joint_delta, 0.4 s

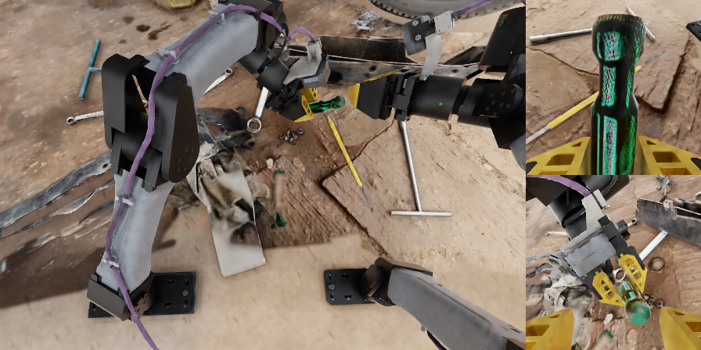R joints -13 73 62 -40 -53 -16, 326 -178 257, 55 69 -46, 56 -72 -42, 52. L joints -29 142 129 -74 59 81, 360 -116 148, -39 -76 -52, -91 40 10, 25. Camera 59 4 584, 33 -3 -94, -3 -100 2

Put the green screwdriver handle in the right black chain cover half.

R500500500500500500499 L511459503505531495494
